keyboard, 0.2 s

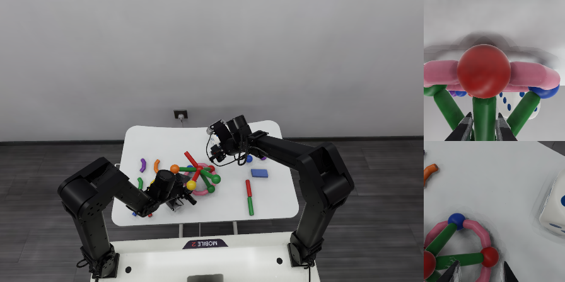R 9 788 466, -55 78 31, 70 22 68, 31. L -80 868 378, 56 61 56, -71 -1 71, 17. Camera 925, 0 84 54, 100 1 0

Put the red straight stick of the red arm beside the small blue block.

R> a36 r16 s18 q5 j2 x1 L> x17
